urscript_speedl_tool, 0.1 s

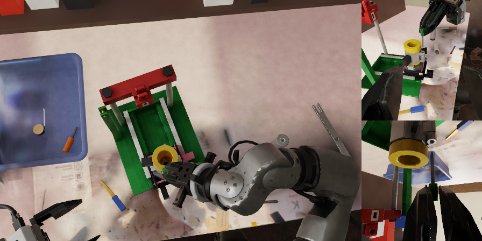R -22 723 110, -65 71 28, -39 0 -92, 9. L -158 689 24, 84 21 50, 51 1 -86, 60. Camera 899, 0 96 27, 100 0 0

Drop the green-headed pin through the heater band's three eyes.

speedl(in_tool([0.011, -0.003, 0.011, 0.08, -0.07, 0.02]), a=5) # right
rq_move(255) # right
speedl(in_tool([0.000, 0.000, 0.000, 0.00, 0.00, 0.00]), a=5) # left
rq_move(62) # left
